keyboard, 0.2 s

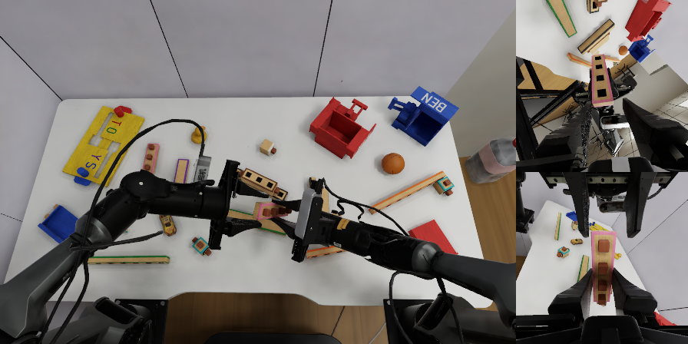R 15 669 202, -84 35 43, 25 -45 86, 31. L -24 607 188, 86 51 4, 24 -48 85, 53. Camera 854, -3 92 40, 100 4 0

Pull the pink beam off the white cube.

R> a6 f11 w4 k2 e1 l4 x31 L> a14 r1 i2 e1 j3
